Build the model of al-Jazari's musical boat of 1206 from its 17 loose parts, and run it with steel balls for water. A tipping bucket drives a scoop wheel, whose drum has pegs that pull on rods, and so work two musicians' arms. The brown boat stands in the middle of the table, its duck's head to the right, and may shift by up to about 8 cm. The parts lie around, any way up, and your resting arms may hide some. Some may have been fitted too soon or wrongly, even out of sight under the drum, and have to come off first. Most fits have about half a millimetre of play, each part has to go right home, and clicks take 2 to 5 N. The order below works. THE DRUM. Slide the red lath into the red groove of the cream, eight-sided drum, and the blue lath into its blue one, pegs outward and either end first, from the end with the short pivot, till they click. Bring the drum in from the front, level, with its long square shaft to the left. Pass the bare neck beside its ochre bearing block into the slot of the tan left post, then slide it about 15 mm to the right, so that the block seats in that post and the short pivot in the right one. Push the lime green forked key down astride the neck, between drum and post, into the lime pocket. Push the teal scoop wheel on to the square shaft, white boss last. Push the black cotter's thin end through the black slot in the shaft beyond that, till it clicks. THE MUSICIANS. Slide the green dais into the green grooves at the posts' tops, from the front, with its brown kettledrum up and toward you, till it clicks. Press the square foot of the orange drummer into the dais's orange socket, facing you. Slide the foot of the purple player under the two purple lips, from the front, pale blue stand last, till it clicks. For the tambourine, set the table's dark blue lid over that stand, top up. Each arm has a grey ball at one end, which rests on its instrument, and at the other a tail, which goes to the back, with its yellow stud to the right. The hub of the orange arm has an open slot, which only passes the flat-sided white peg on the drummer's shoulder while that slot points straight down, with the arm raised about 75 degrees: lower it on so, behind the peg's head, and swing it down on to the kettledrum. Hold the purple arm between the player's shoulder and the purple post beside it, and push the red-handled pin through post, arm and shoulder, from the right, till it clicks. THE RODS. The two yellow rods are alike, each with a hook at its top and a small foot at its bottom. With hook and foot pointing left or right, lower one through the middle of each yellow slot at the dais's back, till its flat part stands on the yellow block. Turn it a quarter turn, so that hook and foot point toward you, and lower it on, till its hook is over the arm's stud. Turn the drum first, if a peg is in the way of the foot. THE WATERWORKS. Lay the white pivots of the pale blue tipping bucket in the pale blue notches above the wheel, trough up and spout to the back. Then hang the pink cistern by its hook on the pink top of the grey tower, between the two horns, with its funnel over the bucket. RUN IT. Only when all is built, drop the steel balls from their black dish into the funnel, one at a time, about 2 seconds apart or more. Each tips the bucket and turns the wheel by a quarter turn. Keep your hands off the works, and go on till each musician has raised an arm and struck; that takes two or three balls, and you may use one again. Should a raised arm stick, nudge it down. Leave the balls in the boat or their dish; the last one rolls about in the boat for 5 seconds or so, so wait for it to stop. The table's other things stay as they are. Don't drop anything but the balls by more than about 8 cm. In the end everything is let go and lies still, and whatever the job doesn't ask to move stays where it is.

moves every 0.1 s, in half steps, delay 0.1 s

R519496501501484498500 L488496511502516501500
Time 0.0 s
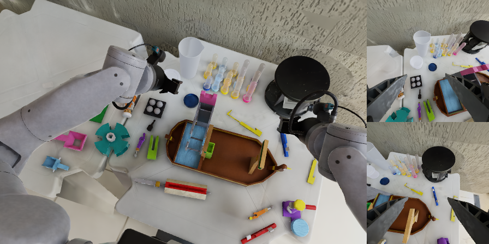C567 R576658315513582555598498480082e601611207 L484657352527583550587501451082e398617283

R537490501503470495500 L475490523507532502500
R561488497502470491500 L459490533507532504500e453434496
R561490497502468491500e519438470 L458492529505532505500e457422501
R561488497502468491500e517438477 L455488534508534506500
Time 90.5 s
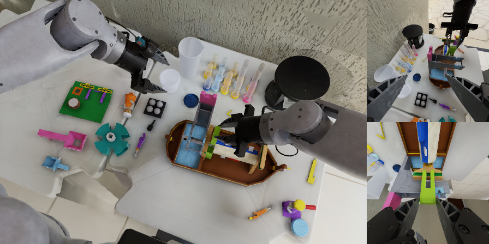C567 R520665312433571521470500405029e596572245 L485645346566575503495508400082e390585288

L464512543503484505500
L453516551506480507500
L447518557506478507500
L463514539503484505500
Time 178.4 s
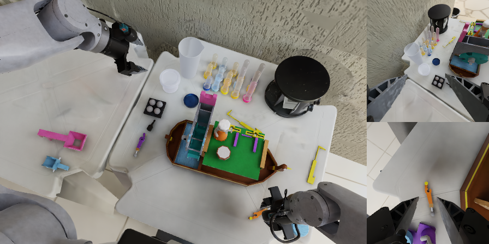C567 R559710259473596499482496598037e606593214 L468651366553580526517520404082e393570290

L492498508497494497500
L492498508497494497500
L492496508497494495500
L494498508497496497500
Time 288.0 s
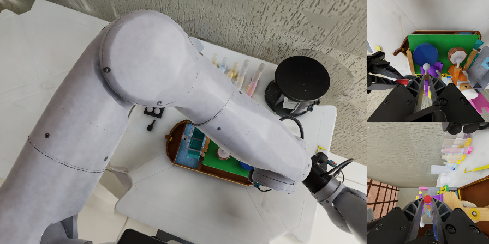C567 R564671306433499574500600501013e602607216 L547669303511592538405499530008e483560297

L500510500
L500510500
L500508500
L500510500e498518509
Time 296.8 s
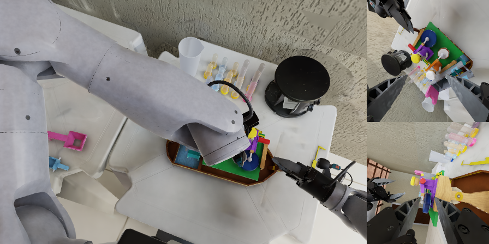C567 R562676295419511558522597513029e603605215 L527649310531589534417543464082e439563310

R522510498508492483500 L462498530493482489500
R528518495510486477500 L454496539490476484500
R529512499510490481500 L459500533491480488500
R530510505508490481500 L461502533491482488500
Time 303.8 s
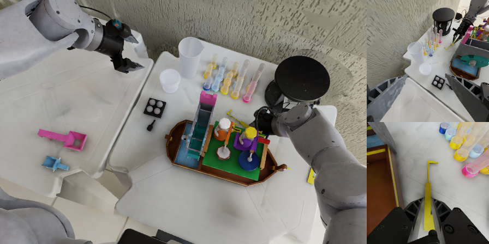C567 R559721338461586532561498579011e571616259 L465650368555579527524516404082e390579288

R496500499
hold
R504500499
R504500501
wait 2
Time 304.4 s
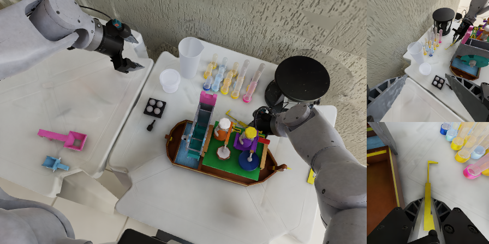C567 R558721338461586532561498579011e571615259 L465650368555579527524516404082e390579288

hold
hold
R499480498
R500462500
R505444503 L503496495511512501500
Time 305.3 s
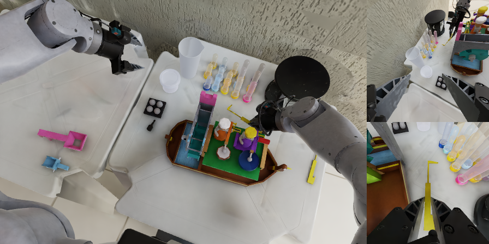C567 R557709337460586532560498580011e582604257 L467649366560575527506530405058e388580286

R505420513505496503490 L505494488523528502476
R505416517507496502490 L505496488523528502489
R495434497503494503490 L507496486523528502500
R501430502505494503490 L507496488523528502500
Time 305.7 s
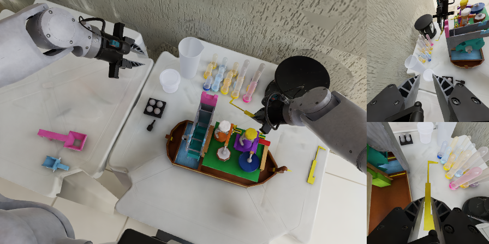C567 R557695338458585532557497582011e588595254 L469648363565572526484545412026e387580284

R503424503505494503490 L507496488523528502500
R500420506506496500490 L506498490523526502500
R500420506506496500490 L505498488521524501500
R499440504504496501490 L504500491513516501500
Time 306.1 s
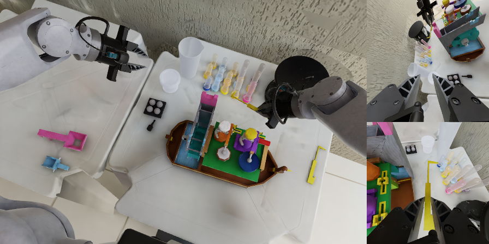C567 R557683338456583533555496584011e591588251 L471647361568569524468558425026e386580283

R501442504504496501490 L502502493511512501500
R499432502505494503490 L504500493515516502500
R498420507507494502490 L504500491515518502500
R502448506504496501490 L501500496509510502500
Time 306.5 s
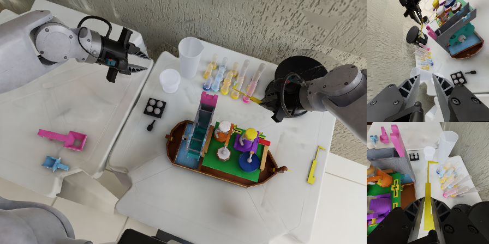C567 R556668338453582533551495586011e594581248 L473646359571567522457566438026e385581282

R497448505504496501490 L499502496509510502500
R497436503504494501490 L502500493513516501500
R495420505509494502490e511478480 L502500493515516500500
R499444504506496500490e508490483 L499502496511510501500
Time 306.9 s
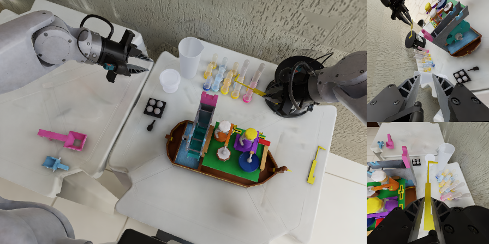C567 R556656339451580534548493587011e595576246 L474646358573565520451571449026e385581282

R497446503505496503490 L500502494509510502500
R495436503505494503490 L502498493513516503500
R493422506509494502490 L502498491515518502500
R495444505506496500490 L501498496510510499500
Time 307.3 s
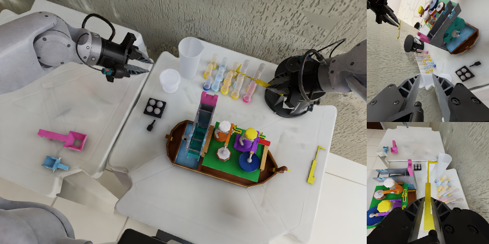C567 R555646339449579534546491589011e597573243 L474646356574565519445573460026e385581282

R495446503504494501490 L501498496510510499500
R493434504507494502490 L500498494513516503500
R492420508509494502490 L502496493515516502500
R495444503506496500490 L501496498510510499500
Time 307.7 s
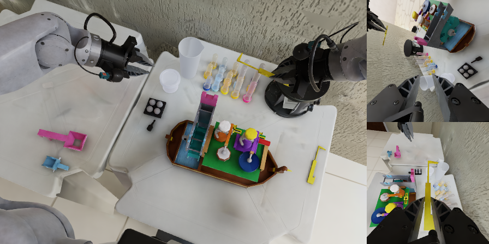C567 R553635339447577535542488590011e597569242 L475645355575564516441576473026e385581282

R493446504506494500490 L500496494510512499500
R488434503507492502490 L498496494515514502500
R487420507511492501490 L500494494515516502500
R491444506508494500490 L501494496511512501500
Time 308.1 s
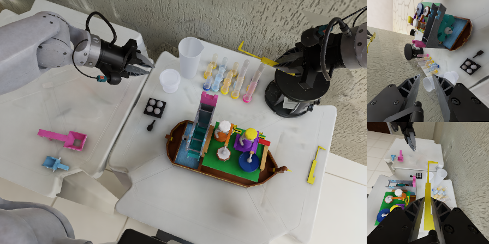C567 R551621340444575536538485591011e597565240 L476644353576563514438577488026e385581281

R489446505509494502490 L499494498511510501500
R485436504509492502490 L500492494513514501500
R483420506511492501490 L500492492515518500500
R487444505508494500490 L499494496511512501500
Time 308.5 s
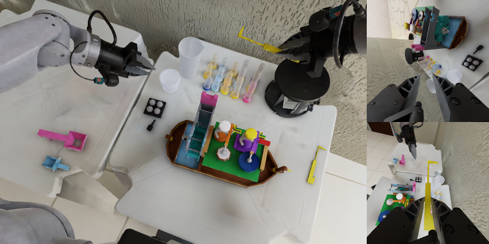C567 R549609340441572537534480592011e596562240 L476643351577563512436577502026e384581281

R485446504509492502490 L497494497511510501500
R480436503511490501490 L498492494515514500500
R479422506515490500490 L500490492515516500500
R483446505511492501490 L498494494511512501500
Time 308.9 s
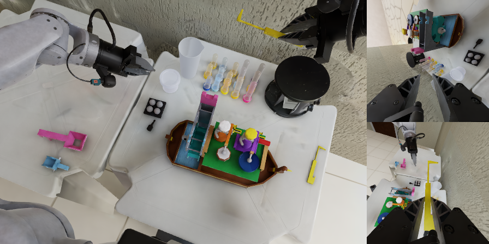C567 R546597341439569538529475592011e595559240 L476642350577563510437576516026e384581280

R480448503511492501490 L497492495511512501500
R475440500513488501490 L498490492513516501500
R469424500516486500490 L497488490515516502500
R480448501512492499490 L497492497511510501500
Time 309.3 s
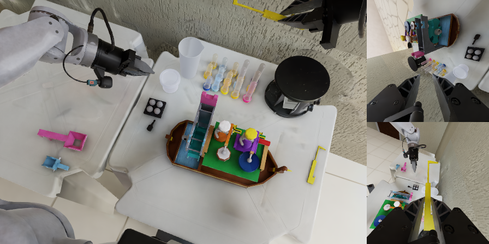C567 R542586341436566539522467592011e593556240 L476641348577563506438573530026e384581280

R473450499515490500490e497498503 L498488494512512499500
R464444497518486499490e497498503 L496486491515518502500
R459438494520484499490 L495484489515518502500
R451446488524480498490 L497480488521522501500
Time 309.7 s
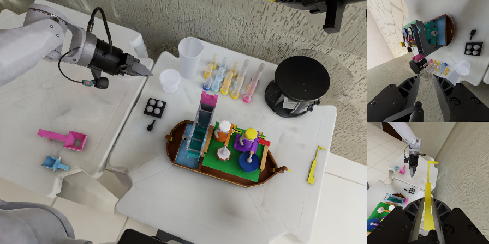C567 R538576341433562541517459589011e593555240 L476640346577564504440569541026e383581279

R444450484530476496490 L495480483523526502500
R464470489520486497490 L497484490515516500500
R467482484520488497490 L497482488515516500500
R459486478528482495490 L494480483521524503500
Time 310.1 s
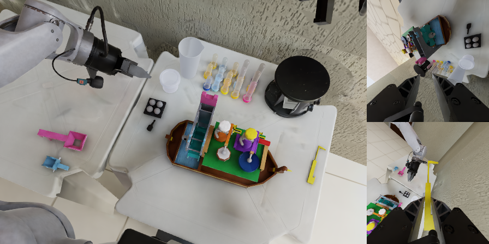C567 R528567338428556542503443582011e592553239 L475637342576565500448561560026e383581278

R450498466531478494490 L496472478523528502500
R452508465533478493490 L496472478523530502500
R455522460533478491490 L498470476523530502500
R458532457531480492490 L497470474523528502500
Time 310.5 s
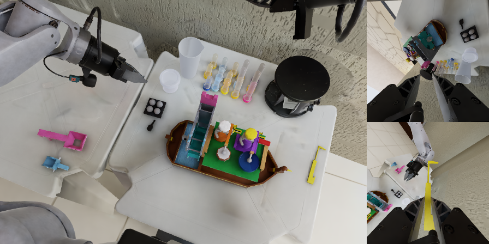C567 R518567332425549544489425565011e595555236 L474633337573568494462548579026e382581276

R461542454529480492490 L499470471523530502500
R466548455529480491490 L499472471523530502500
R480534470517488494490 L500480485515518500500
R482534470515488494490 L502480483513516501500
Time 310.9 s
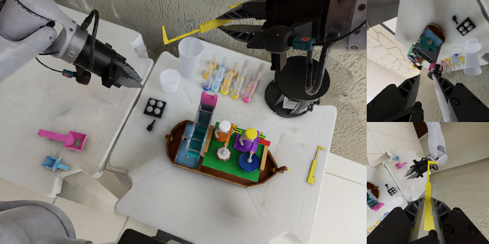C567 R511574325422545544477415547011e599558231 L474628332570571490478535591026e381580275

R478544464525484492490 L502478475517524504500
R481540468517486494490 L503480481515520502500
R483542467515488494490 L503480481513518503500
R480548464525484492490 L505480472516524504500
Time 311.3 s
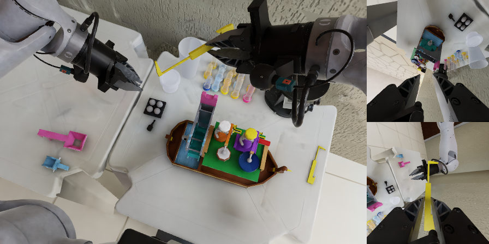C567 R506583319420543542468411531011e601562228 L474625327566574487491525596026e381580274

R483544465517486494490 L507480478513520501500
R488544468515488494490 L508482475513520503500
R485554465523484492490 L508482469517526504500
R488546468515486494490 L508482475513522503500
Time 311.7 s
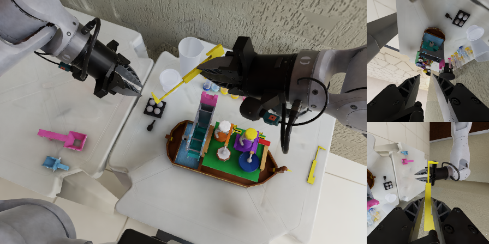C567 R503592313419541541460409512011e603566225 L475622321562577484506516599026e381579275

R490546470515486494490 L508484475512522505500
R487554466525482492490 L513484470516528506500
R488546470515486494490 L512486476513522503500
R491546471515486494490 L512486474511522503500
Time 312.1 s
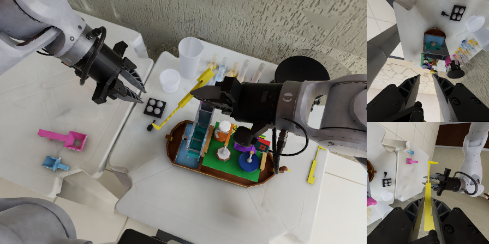C567 R500602307417540538454411494011e604571223 L477619316556580481523507597025e382578276

R492556469524482490490 L514486467516528506500
R493544473513486493490 L512488476512520505500
R493540475513486495490e503528497 L514490476510522506500
R491552473524480490490e503534497 L519490468515530509500
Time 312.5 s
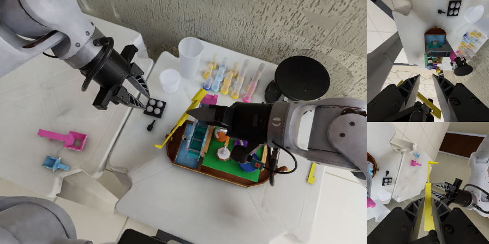C567 R499611302415541534450416477011e605575222 L480617310550584479537501593025e384576279

R490562468524476490490 L523490463517536510500
R491558471525474492490 L522492465515536511500
R494556477522474490490 L521496470514536513500
R495554483522476490490 L520498472514536513500
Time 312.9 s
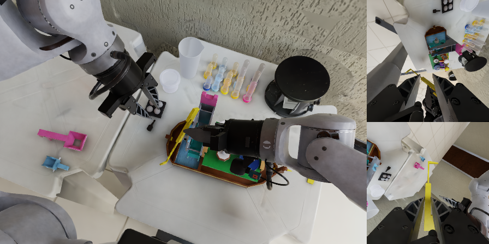C567 R497622296413541527450428452011e605581223 L484616303538590477559496581025e389571285

R494548485525474492490 L517500477514536515500
R495546489523474492490 L515504479512534515500
R495542495523472492490 L512508484510534516500
R493538498523472492490 L506510492509534518500e547448523
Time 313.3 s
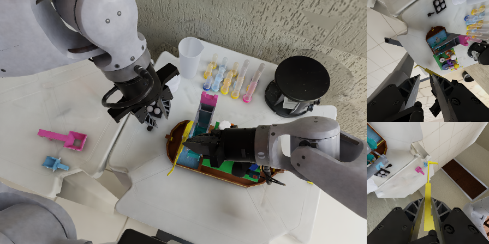C567 R497631293412543518458442431011e605584226 L487616298523595477577497563025e396565292

R494534500523472492490 L503506497505520511500e529454507
R492530502521470493490 L501500502503506503500
R493526506521470494490 L499498504
R492522508521468494490
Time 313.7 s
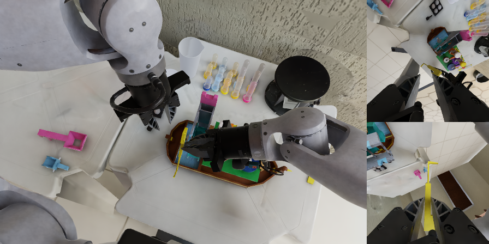C567 R496638293411546506472457414011e602585233 L488617297514597478585500553025e402558294

R492518510521468494490 Le501476489
R491514513522468496490 Le500470485
R489510513520466499490 L497498505
R489508513518466497490
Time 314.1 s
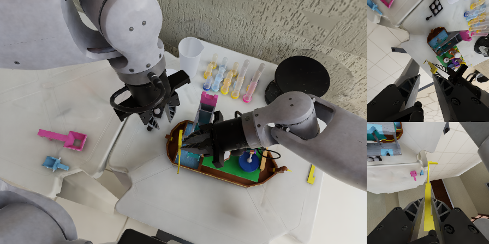C567 R495641295412548493493472404011e598584242 L488617297514597478585500553025e402555293

R487504514518466497490
R485502512518466499490 Le502472485
R485498512517466502490 Le502468485
R484492510515464502490
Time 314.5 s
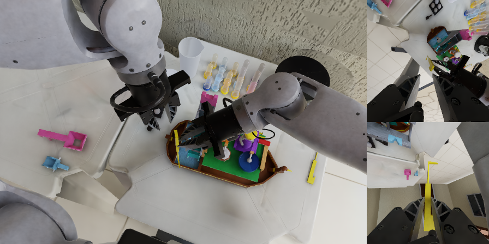C567 R493642297416550477517485403011e591584252 L488617297514596478585500553025e402554292

R484490508513466503490
R483490506513470503490
R487492505509478504490 Le503472487
R488492503507484502490 Le504470484
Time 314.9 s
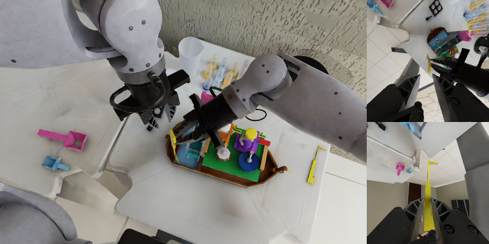C567 R491641297421550464538493408011e585584259 L488617297514597478585500553025e402552292

R490494501505484503490
R489492499505484503490
R490494501505484503490
R491494498505486503490 Le505476486
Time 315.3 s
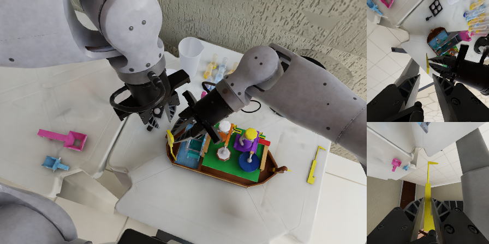C567 R489639297425550456550498413011e580584263 L488617297514597478585500553025e403549290

R492498500502494501490e485486512 Le505476486
R496498501e491484506
hold
hold
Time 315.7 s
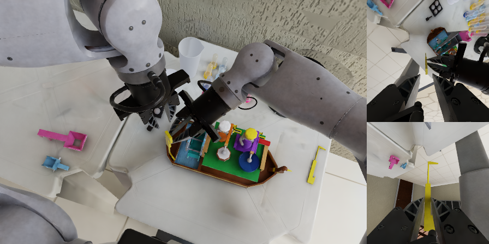C567 R488638297427550453554500416011e578582265 L488617298514597478585500553025e404547289

hold
hold
hold
hold
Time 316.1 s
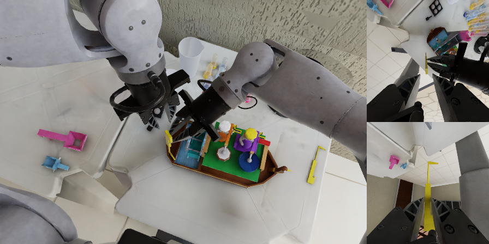C567 R488638297427550453554500416011e577582265 L488617297514597478585500553025e404546289

hold
L503518495500498500500
L504532491499498502500
L501536487497498505500
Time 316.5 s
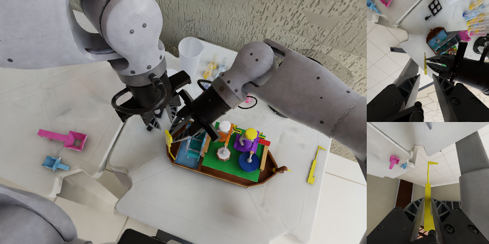C567 R488638297427550453554500416011e577582265 L488619297514597478584500554025e404546289

L500522494
L499518496e508488498
L501520496e509486496
L499516496
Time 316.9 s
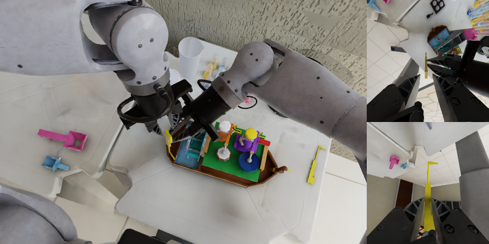C567 R488638297427550453554500416011e577582265 L489624296513596477584501554025e406546290

L499508496
L499508498
L501512498
L501514496
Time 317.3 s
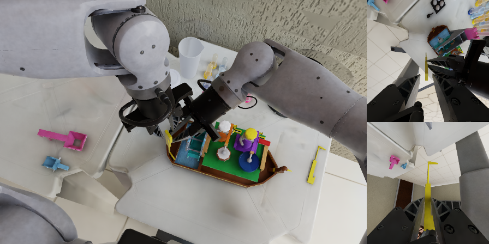C567 R488638297427550453554500416011e577582265 L489626295513597478584501554025e406545290

L499514496
L499512496
L499508498500498500475e505492497
L498504499500500500475e503492497
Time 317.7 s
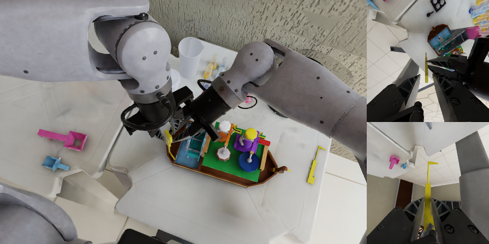C567 R488638297427550453554500416011e577582265 L490628295513596477584501554019e407545290

L498502501501500502489
L498500501
hold
hold
